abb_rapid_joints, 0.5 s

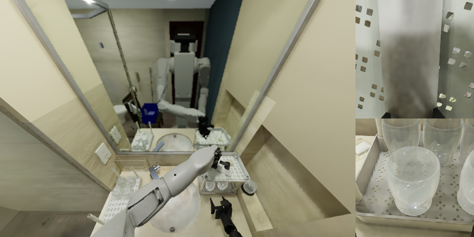R joints 34 -15 11 95 -10 8 -8, 355 -209 111, 91 8 -40, 9 -100 -1, 84. L joints 35 4 -60 -78 -53 26 79, 525 -191 263, 12 -19 -97, -86 47 -20, 30. Torso joints -47. Base. Camera 153 61 983, 79 1 -61, 0 -100 0
T_ROB_R: MoveAbsJ [34.0,-14.5,10.9,95.2,-10.4,7.8,-7.5], vmax, fine, tool0;
T_ROB_R: g_MoveTo 84.3;
T_ROB_L: MoveAbsJ [34.8,4.4,-60.2,-77.9,-53.5,26.3,78.6], vmax, fine, tool0;
T_ROB_L: g_MoveTo 29.8;
Set_torso [-46.9];
Set_base [0.0,0.0,0.0];

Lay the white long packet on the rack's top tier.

T_ROB_R: g_MoveTo 84.5;
T_ROB_L: MoveAbsJ [34.5,4.5,-60.0,-78.3,-53.4,26.4,78.2], vmax, fine, tool0;
T_ROB_L: g_MoveTo 56.0;
